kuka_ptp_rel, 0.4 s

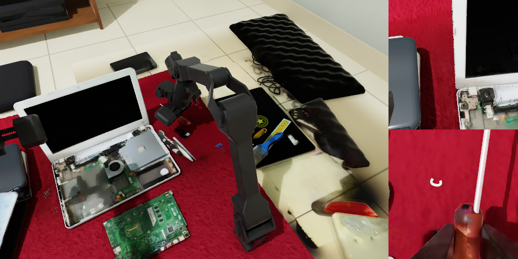R joints -1 120 92 -48 -9 -29, 457 -215 55, 25 15 -96, 48 -88 -1, 13. L joints -1 71 74 -44 0 1, 354 219 284, 76 -2 -65, -4 -100 -1, 86. Camera -127 -5 707, 58 -28 -77, -44 -90 0

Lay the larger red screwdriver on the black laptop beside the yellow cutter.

R: PTP_REL {A1 -1.85, A2 -0.86, A3 -1.35, A4 0.59, A5 1.21, A6 4.69}
R: GRIP(7.1)
L: GRIP(86.0)
